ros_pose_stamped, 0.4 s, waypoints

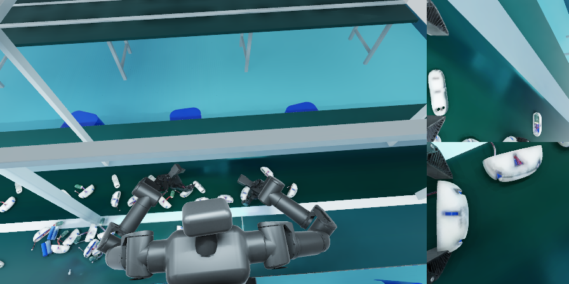R 373 -229 1, 17 29 -94, 87 -49 1, 96. L 464 89 97, 38 -66 -65, -87 -50 0, 108. Camera -124 -33 1388, 54 -2 -84, -6 -100 -2
right_pose: {position: {x: 0.3725, y: -0.2293, z: 0.0012}, orientation: {x: -0.851, y: -0.496, z: -0.151, w: 0.083}}
right_gripper: {position: 0.0963}
left_pose: {position: {x: 0.4638, y: 0.0888, z: 0.0967}, orientation: {x: 0.786, y: -0.454, z: 0.364, w: 0.209}}
left_gripper: {position: 0.1080}

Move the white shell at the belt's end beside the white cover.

right_pose: {position: {x: 0.3728, y: -0.2290, z: 0.0160}, orientation: {x: -0.851, y: -0.496, z: -0.150, w: 0.084}}
right_gripper: {position: 0.0812}
left_pose: {position: {x: 0.4638, y: 0.0888, z: 0.0969}, orientation: {x: 0.786, y: -0.454, z: 0.363, w: 0.209}}
